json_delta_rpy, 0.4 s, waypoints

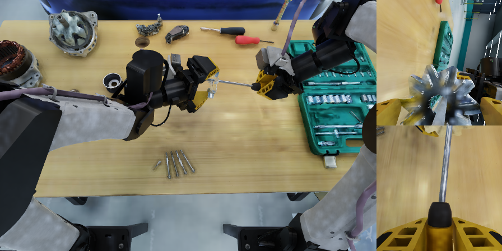R 368 -195 97, -2 66 -75, 100 4 1, 22. L 372 -58 112, 45 -85 -28, 23 -20 95, 80. Camera 64 -3 550, 40 -1 -92, 0 -100 1

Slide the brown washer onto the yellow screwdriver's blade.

{"right": {"position": {"x": 0.8, "y": 0.2, "z": 0.8}, "rotation": {"roll": 0.1, "pitch": 0.0, "yaw": -0.2}, "grip": 0.00}, "left": {"position": {"x": 6.1, "y": 10.3, "z": 1.9}, "rotation": {"roll": 1.1, "pitch": 0.1, "yaw": 2.7}, "grip": 1.00}}
